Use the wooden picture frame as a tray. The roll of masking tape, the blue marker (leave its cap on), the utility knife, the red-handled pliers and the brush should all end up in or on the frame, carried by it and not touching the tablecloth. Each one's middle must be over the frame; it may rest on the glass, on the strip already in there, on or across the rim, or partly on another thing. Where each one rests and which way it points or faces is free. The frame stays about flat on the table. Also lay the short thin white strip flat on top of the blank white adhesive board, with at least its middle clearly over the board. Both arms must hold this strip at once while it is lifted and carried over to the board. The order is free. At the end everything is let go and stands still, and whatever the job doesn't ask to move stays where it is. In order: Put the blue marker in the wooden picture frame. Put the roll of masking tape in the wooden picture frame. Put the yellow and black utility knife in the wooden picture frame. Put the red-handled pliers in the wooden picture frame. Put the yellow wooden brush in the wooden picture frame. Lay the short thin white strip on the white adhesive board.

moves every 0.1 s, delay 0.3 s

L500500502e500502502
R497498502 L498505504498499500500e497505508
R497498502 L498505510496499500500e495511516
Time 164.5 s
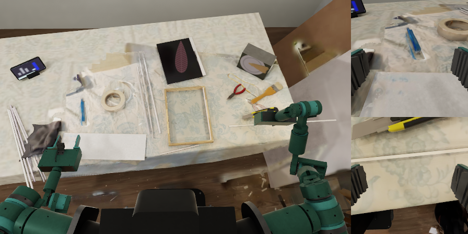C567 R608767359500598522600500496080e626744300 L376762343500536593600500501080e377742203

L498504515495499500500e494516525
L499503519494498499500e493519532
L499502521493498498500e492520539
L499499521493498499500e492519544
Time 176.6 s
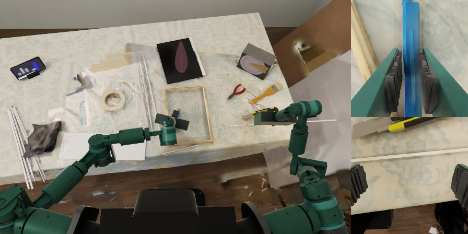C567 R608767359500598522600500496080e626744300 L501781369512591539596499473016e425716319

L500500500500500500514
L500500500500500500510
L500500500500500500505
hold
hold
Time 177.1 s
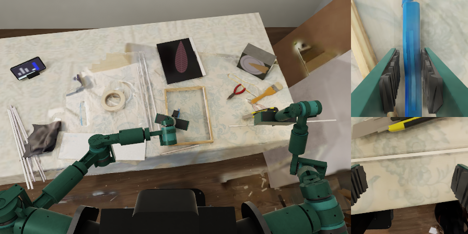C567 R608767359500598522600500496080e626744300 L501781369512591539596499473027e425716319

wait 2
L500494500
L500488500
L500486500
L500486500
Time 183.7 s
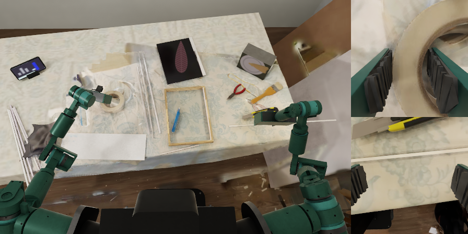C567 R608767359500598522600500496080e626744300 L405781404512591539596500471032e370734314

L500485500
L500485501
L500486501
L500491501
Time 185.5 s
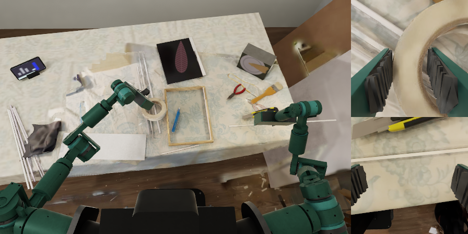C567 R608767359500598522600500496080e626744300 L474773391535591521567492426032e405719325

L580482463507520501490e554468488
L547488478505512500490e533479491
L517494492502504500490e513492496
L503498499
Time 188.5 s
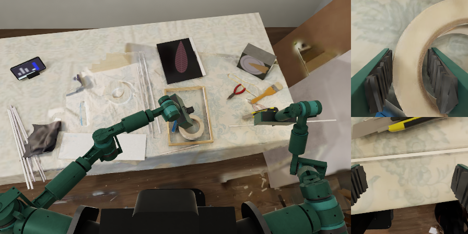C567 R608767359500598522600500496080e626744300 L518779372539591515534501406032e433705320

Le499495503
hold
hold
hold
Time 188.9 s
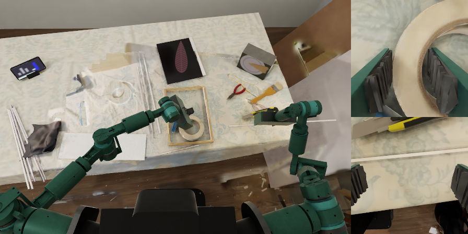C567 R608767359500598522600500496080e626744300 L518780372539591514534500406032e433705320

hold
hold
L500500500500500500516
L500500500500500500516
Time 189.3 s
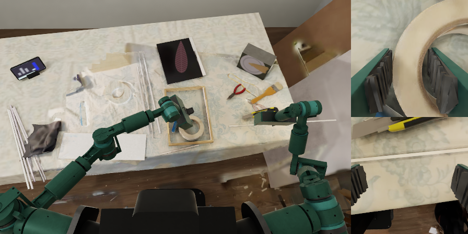C567 R608767359500598522600500496080e626744300 L518780372538591515534500406032e433704320

L500500500500500500511
hold
hold
hold
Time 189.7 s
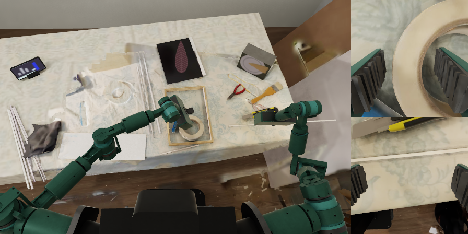C567 R608767359500598522600500496080e626744300 L518780372539591514534500406048e432704321

hold
L500494500
L500488500
L500486500
L500486501
L500486501
L500486500
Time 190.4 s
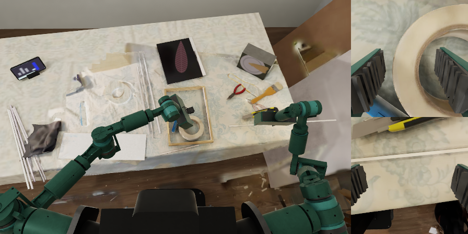C567 R608767359500598522600500496080e626744300 L519777371539591514534500406047e431703322

L500492500
L499498501e498494504
Le499495503
hold
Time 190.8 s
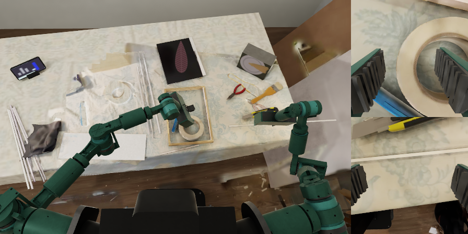C567 R608767359500598522600500496080e626744300 L519772371539591514534500406047e430701324

hold
hold
hold
hold
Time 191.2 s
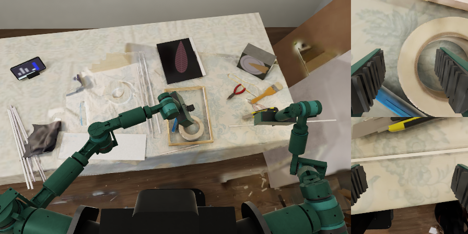C567 R608767359500598522600500496080e626744300 L518772372539591514534500406047e430700324

L500499499e500499500
L499499495e497500502
L497500490499501501500e493500504
L494500485499502502500e490500506
L492499480499502502500e486501507
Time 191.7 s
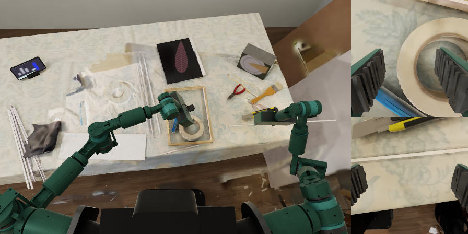C567 R608767359500598522600500496080e626744300 L519771371539591514534500406047e428700325

L489500477499502502500e482502508
L485501473499503503500e480502509
L481502470499503504500e478502509
L477502468499503504500e476502509
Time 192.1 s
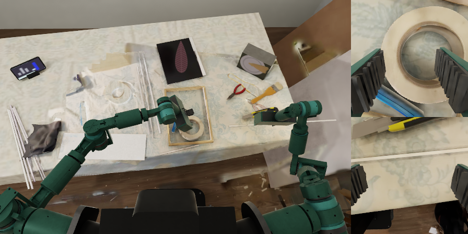C567 R608767359500598522600500496080e626744300 L516771363537592512532499405047e423700328

L474502467499503504500e475502509
L471503466499502504500e475502508
L470503466499502503500e475502507
L470502467500502503500e476502506
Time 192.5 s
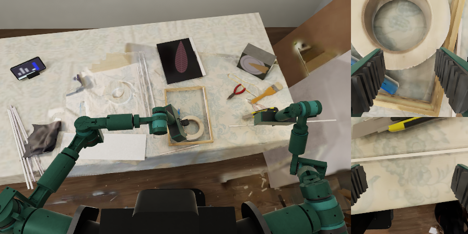C567 R608767359500598522600500496080e626744300 L507772348532594508527499404047e414701331

L471502471500502503500e479501505
L473501474500502502500e481501504
L477501479500501502500e484501503
L483501484e489500502
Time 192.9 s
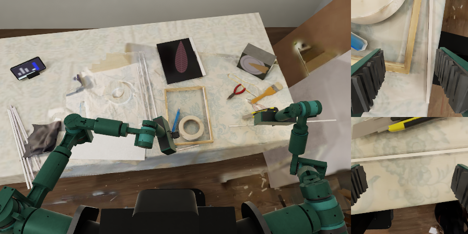C567 R608767359500598522600500496080e626744300 L495773334528596507525500403047e404701334

L490500491e494500501
L496500497e497500500
hold
hold
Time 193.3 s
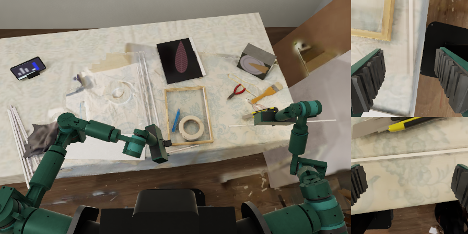C567 R608767359500598522600500496080e626744300 L487773327526596506524500403047e399702335

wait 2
R500500500500499500500e501500500
R498500502500496500500e502498502
R496501505499491499500e503496504
R495501507499486499500e504494506
R493501509499483499500e505493508
R492501510498480499500e507490510
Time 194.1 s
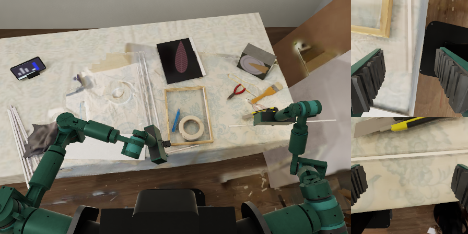C567 R607768360499598521600500503080e627743301 L487773327526596506524500403047e399702335

R491502511498477499500e508488511
R491502512498475499500e509487512
R491502512498473499500e510485513
R492502511498472500500e511484513
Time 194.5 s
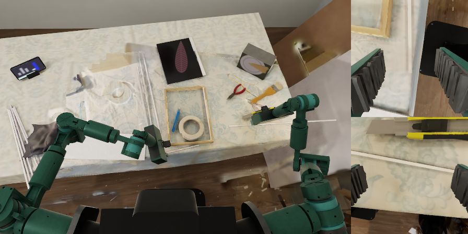C567 R604768364495598518595499533080e630739304 L487773327526596506524500403047e399702335

R494503510498472500500e511483512
R496504510498472500500e512482512
R498504509498472501500e512480512
R500503509498473501500e513480512
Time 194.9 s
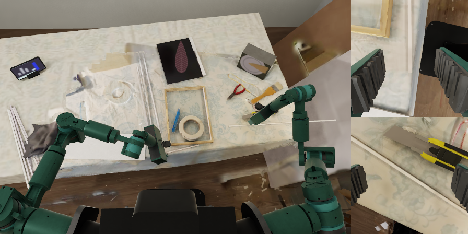C567 R600770369489599511573501568080e634733309 L487773327526596506524500403047e399702335

R503503508498474502500e513479511
R506503508499475502500e513479509
R509503508500477502500e513479508
R511503508500479503500e513480507
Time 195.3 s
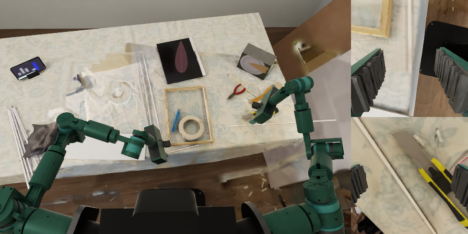C567 R600772372484599502538504592080e639725314 L487773327526596506524500403047e399702335

R513502507500481503500e512480506
R514502507500483503500e512481505
R516502507501485503500e511482504
R517501507502487503500e511483502
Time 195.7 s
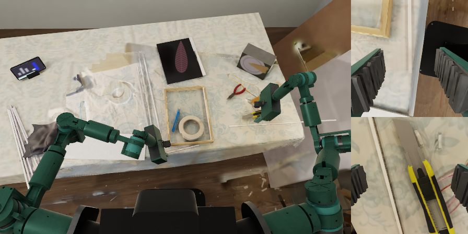C567 R604773375480598496506506600080e644717317 L487773327526596506524500403047e399702335

R517500506502489502500e510485502
R516500506502491502500e508486502
R514500505501493502500e507488501
R512500504501495501500e505491501
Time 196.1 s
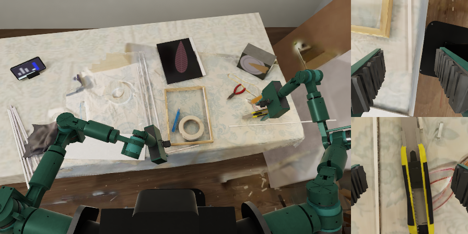C567 R611774378477597493485504599080e648710318 L487773327526596506524500403047e399702335

R508499503501496501500e504494500
R505499502e502496500
R502499501e501499500
hold
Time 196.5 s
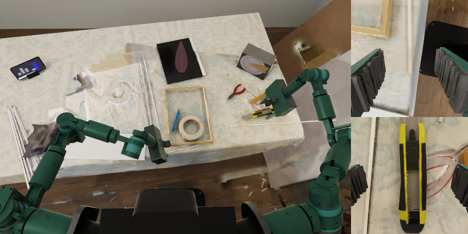C567 R615774379476597493477502597080e651706318 L487773327526596506524500403047e399702335

hold
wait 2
R501504501500500500474
R502507502500500500474
R501505502500500500482
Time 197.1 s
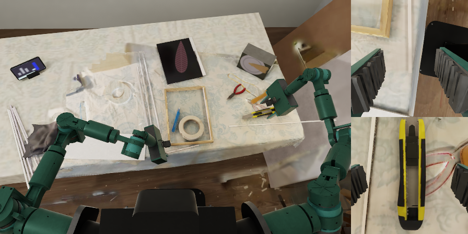C567 R616774380476597493477501597080e651706318 L487773327526596506524500403047e399702335

R500504501500500500493
R500505500
R500506500
R500506500
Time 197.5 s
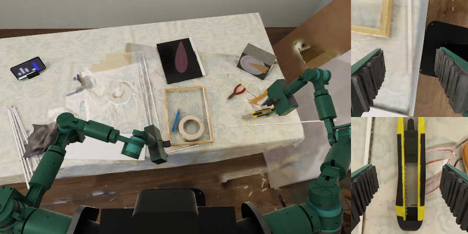C567 R617776380475597493477501597057e651706318 L487773327526596506524500403047e399702335

R499505500
R499504500
R500504500
R500504500
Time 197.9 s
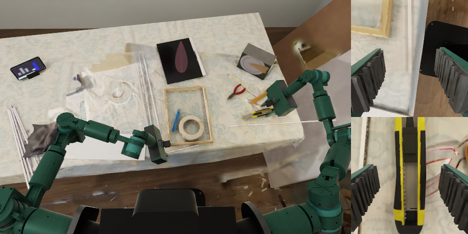C567 R617778380475597493477501597056e650707318 L487773327526596506524500403047e399702335

R500503500
R500503500
R500503500
R500503500
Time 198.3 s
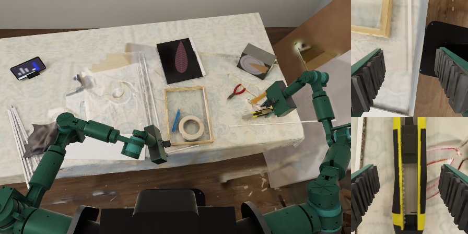C567 R617779380475597493477501597056e650708318 L487773327526596506524500403047e399702335

R500502500
R500502500
R500502500
R500503500
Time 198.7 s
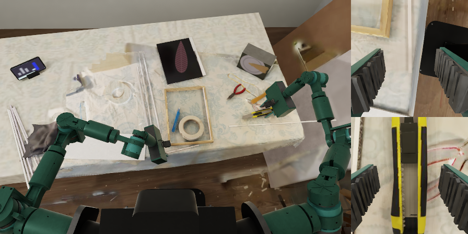C567 R617780380475597493477501597056e650708318 L487773327526596506524500403047e399702335

R500503500
R500503500
R500502500
R500502500
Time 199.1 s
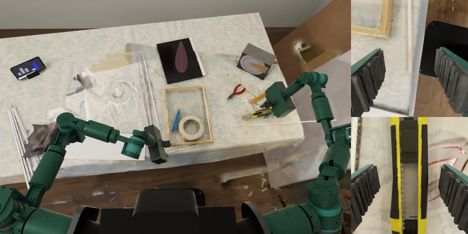C567 R617781380475597493477501597056e649708318 L487773327526596506524500403047e399702335

hold
hold
hold
hold
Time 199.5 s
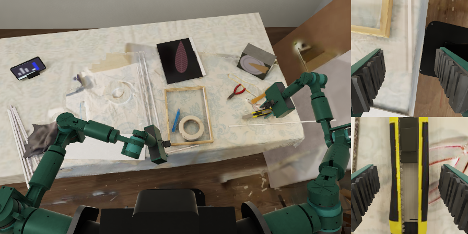C567 R617782381475597493477501597056e649709318 L487773327526596506524500403047e399702335

hold
R500500500500500500464
R500500500500500500464
R500500500500500500473
R500500500500500500484
R500501500500500500485
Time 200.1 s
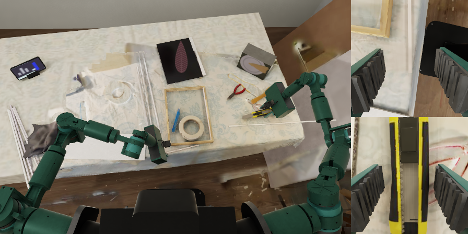C567 R617782381475597493477501597036e649708318 L487773327526596506524500403047e399702335

R500500500500500500485
R500500500500500500485
R500495500
R500488500
R500486499
R500485500
R500485501
R500485501
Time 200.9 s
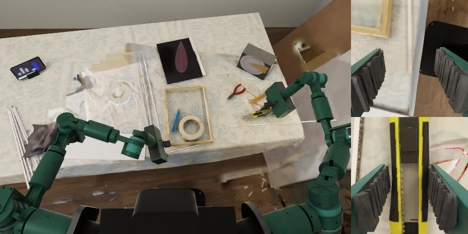C567 R617780380476597492476502597035e650708318 L487773327526596506524500403047e399702335

R500485500
R500485500
R500486500
R500485500
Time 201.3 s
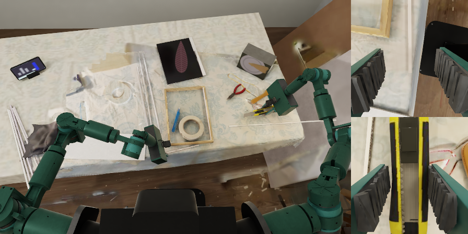C567 R617774380476597492476502597035e651705319 L487773327526596506524500403047e399702335

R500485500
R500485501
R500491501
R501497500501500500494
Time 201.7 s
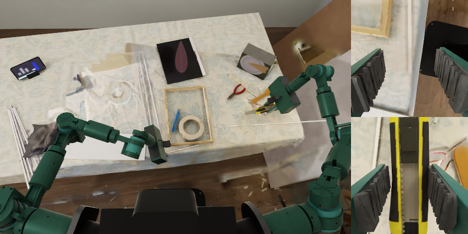C567 R617768380476597492476502597035e651703319 L487773327526596506524500403047e399702335

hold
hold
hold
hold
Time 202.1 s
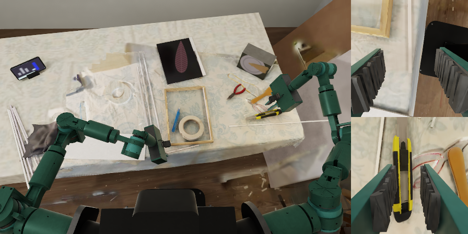C567 R617765380476597493476501597022e652702320 L487773327526596506524500403047e399702335

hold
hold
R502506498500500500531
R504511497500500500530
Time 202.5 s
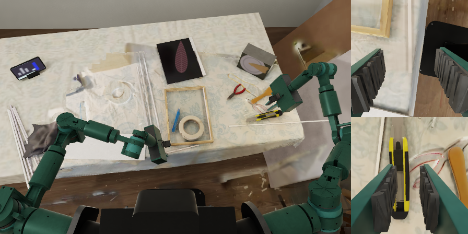C567 R617765380476597493476501597021e652702319 L487773327526596506524500403047e399702335

R506513495500500500522
R505513495500500500511
R504509497
R503508497
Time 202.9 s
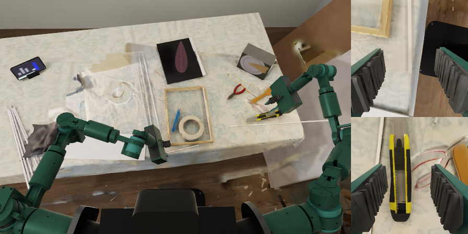C567 R618768379475597493477501597051e653703318 L487773327526596506524500403047e399702335

R504510497
R505511496
R504509497
R503508497
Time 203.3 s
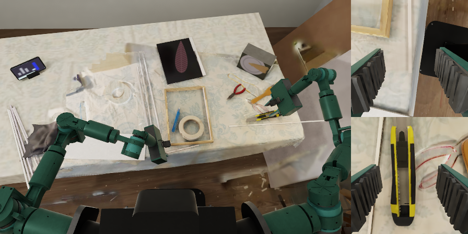C567 R620772378476597493477501597051e654705316 L487773327526596506524500403047e399702335

R502507497
R501507498
R501507500
R500507500
